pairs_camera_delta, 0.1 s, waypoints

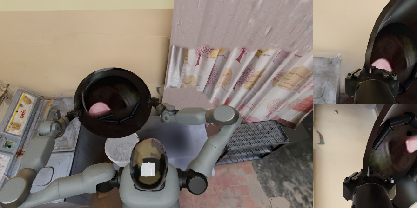R -79 -53 1291, -58 -42 70, -82 29 -50, 12. L -520 33 1236, 25 -39 89, 96 0 -27, 12. Camera 1560, 2 -56 -83

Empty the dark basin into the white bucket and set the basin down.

R: position x=-2 y=+0 z=-1 rotation rx=-0.1 ry=+0.3 rz=+0.0 grip=-12 | L: position x=-2 y=-3 z=-2 rotation rx=+0.4 ry=-0.3 rz=-0.2 grip=-12
